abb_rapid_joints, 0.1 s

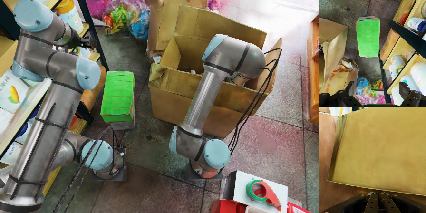R joints 65 -40 105 -99 -31 34, 543 -106 340, -2 96 -28, 100 0 -7, 0. L joints 72 -127 111 -104 -81 -15, 378 309 849, 52 0 -86, 2 100 1, 88. Camera -188 13 1421, 46 -3 -89, -1 -100 2
T_ROB_R: MoveAbsJ [64.6,-40.1,105.5,-99.1,-30.9,33.9], vmax, fine, tool0;
T_ROB_R: g_MoveTo 0.0;
T_ROB_L: MoveAbsJ [71.6,-126.7,111.3,-104.3,-80.6,-14.7], vmax, fine, tool0;
T_ROB_L: g_MoveTo 87.6;

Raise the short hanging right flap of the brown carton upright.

T_ROB_R: MoveAbsJ [63.9,-42.4,106.7,-100.7,-32.7,36.7], vmax, fine, tool0;
